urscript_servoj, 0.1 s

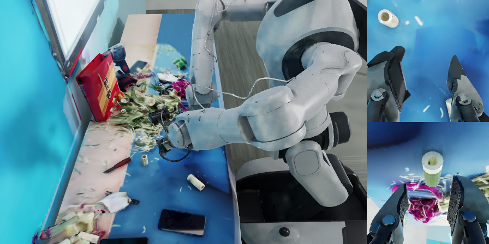R joints 9 -92 -38 -84 -5 -11 78, 340 -65 63, 7 -41 -91, 98 20 -1, 41. L joints -18 -42 43 -100 8 -9 -14, 445 149 131, 30 -52 -80, -87 -49 -1, 40. Camera 388 916 942, 0 -74 -67, -100 1 -1
servoj([0.1535, -1.6131, -0.6704, -1.4711, -0.0882, -0.1971, 1.3556]) # right
rq_move(167) # right
servoj([-0.3155, -0.7249, 0.7574, -1.7515, 0.1335, -0.1565, -0.2383]) # left
rq_move(171) # left

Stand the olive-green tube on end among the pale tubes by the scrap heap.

servoj([0.1688, -1.6282, -0.6885, -1.4692, -0.0774, -0.1944, 1.3440]) # right
rq_move(166) # right
rq_move(168) # left
